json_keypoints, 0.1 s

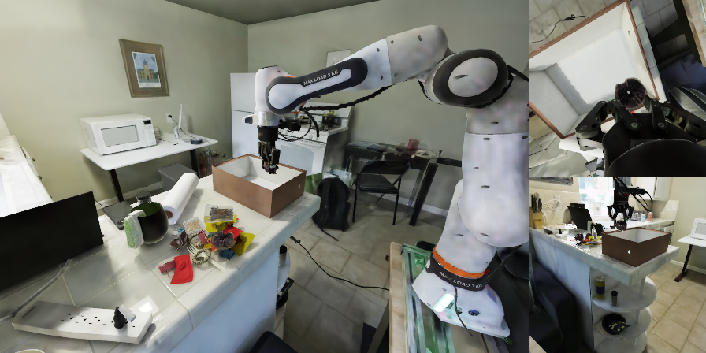R 621 29 164, -3 -1 -100, -83 56 2, 53. Camera 262 676 471, 45 -79 -42, -86 -51 2
{"arm": {"points": [625.2, 30.0, 283.9, 651.4, 8.3, 163.2, 591.2, 49.3, 164.7]}}

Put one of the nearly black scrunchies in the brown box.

{"arm": {"points": [625.1, 20.5, 286.3, 662.0, -4.0, 166.0, 587.6, 46.7, 166.6]}}
